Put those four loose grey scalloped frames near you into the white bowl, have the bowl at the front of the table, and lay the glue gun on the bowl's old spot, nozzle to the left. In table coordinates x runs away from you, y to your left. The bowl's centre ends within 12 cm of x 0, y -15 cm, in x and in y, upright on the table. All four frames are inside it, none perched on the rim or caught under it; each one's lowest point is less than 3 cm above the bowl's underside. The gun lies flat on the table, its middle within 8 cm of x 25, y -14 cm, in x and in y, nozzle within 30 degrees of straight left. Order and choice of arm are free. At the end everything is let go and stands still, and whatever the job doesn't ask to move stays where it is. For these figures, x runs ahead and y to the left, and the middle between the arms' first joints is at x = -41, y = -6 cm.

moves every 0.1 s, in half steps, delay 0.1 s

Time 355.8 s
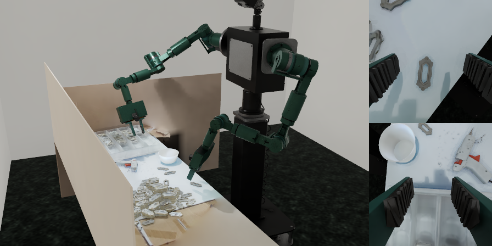C520 R440696736530590467414510450046e463616810 L512719661470593519546497589080e599661621

L503504492489514490500e462492495
L499500496494504498500e486496497
L500500500
hold
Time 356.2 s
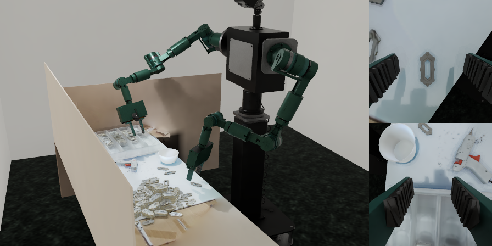C520 R440696736530590467414510450046e463616810 L512720660477596514554500584080e591660620

hold
hold
L509504486500502500466
L516508474500502500466
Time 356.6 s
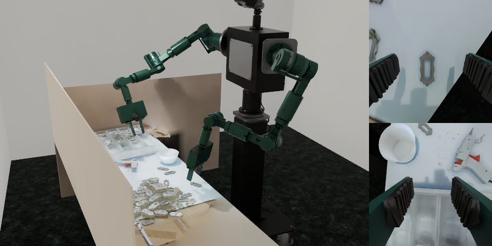C520 R440696736530590467414510450046e463616810 L513720659477596514554500584076e591660620

L514518479501502498475
L505524491500500500487
L503522499500500500495
L503510499
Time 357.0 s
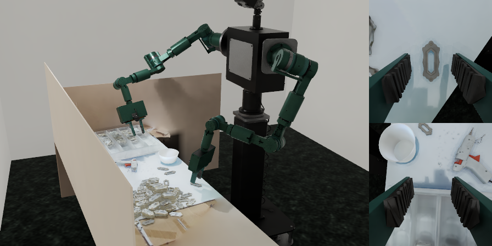C520 R440696736530590467414510450046e463616810 L515723656478597514554500584049e594660617

L500508500
L497512501
L498512499
L499510502
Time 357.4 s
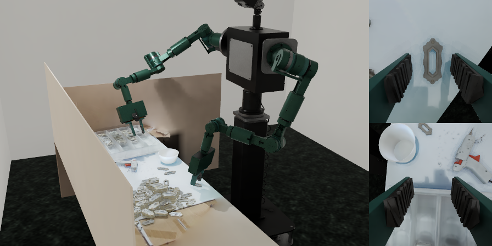C520 R440696736530590467414510450046e463616810 L515726656478597514554500584047e594660617

L499510502
L499510502
L500508500
L500504500
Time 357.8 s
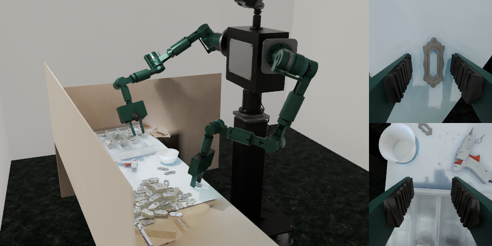C520 R440696736530590467414510450046e463616810 L514728656478597514554500584047e594660617

hold
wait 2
L500502500500500500495
L500504500500500500495
L500502500500500500490
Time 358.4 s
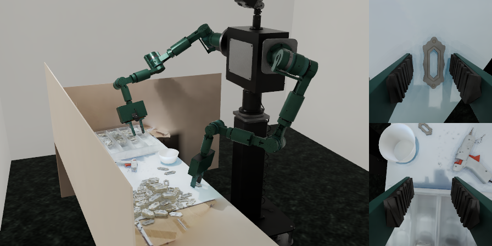C520 R440696736530590467414510450046e463616810 L514728656478597514554500584044e594660617

L500500500500500500490
L500500500500500500490
L500500500500500500490
L500502500500500500490
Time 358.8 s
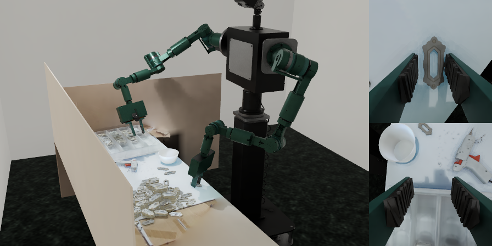C520 R440696736530590467414510450046e463616810 L514729656478597514554500584031e594660617

L500500500500500500490
L500500500500500500490
L500500500500500500495
L500482500500500500495
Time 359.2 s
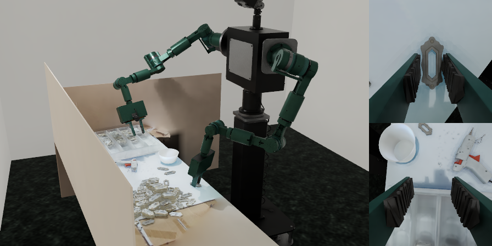C520 R440696736530590467414510450046e463616810 L514729656478597514554500584027e594660617

L500464500500500500495
L500476500500500500505
L500494500
hold
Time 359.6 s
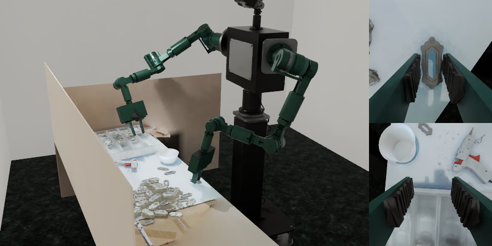C520 R440696736530590467414510450046e463616810 L514724656478597514555500584027e594660617

hold
L495498513502502501500e496498501
L483494547506506502500e478496507
L468488588511510506500e457490514
L459480626514514507500e439482523
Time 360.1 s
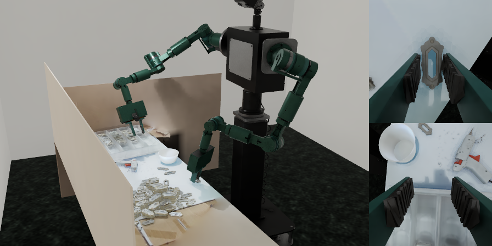C520 R440696736530590467414510450046e463616810 L513724662478596517557499582027e590659618

L458474646515516505500e421474529
L460470653515516505500e413464535
L461470650512516507500e409456540
L460472639508514507500e406446543
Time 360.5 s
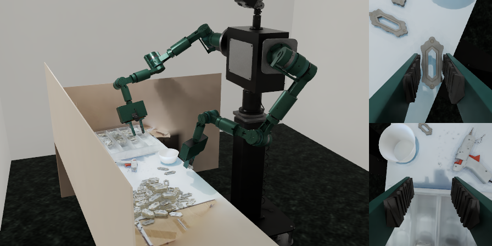C520 R440696736530590467414510450046e463616810 L504719693477593530566492575027e574653624

L460474617506510506500e410438544
L453476594504506508500e416434544
L448478568499502508500e427432542
L439478550498500510500e436432541
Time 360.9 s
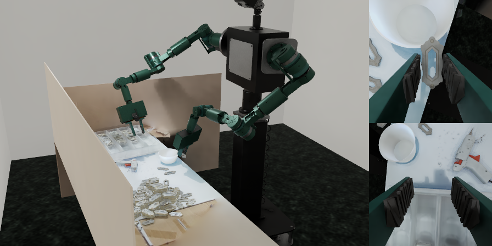C520 R440696736530590467414510450046e463616810 L496715716475590535571493570027e556640633

L437476533498496512500e449438535
L440476519498494510500e462448529
L451478512499496508500e475462523
L468486506500498506500e484476514
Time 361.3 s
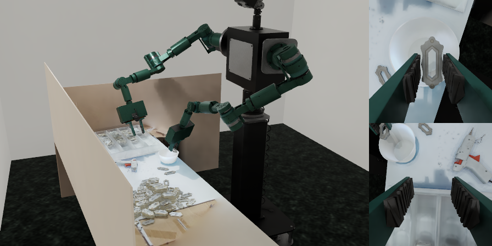C520 R440696736530590467414510450046e463616810 L484710722467589533569499572027e546629640

L490494503e494492504
hold
hold
hold
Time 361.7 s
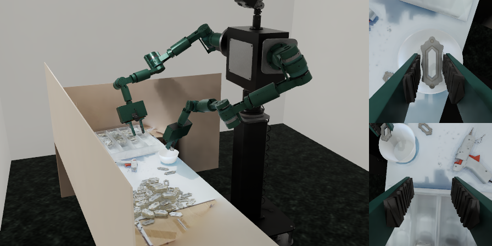C520 R440696736530590467414510450046e463616810 L481709723465588533569500573027e545626642

hold
L497508501e503500510
L496524505e512506526
L495542507499500497500e523510542
L498552510e531512556
L499550508e533512555
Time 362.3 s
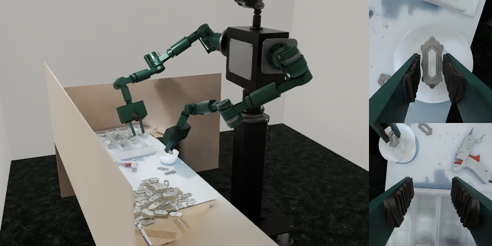C520 R440696736530590467414510450046e463616810 L479715723466588532568500573027e547627647

L501542503e531510545
L500524500502500501500e519506524
L499508502e513508511
Le510506508
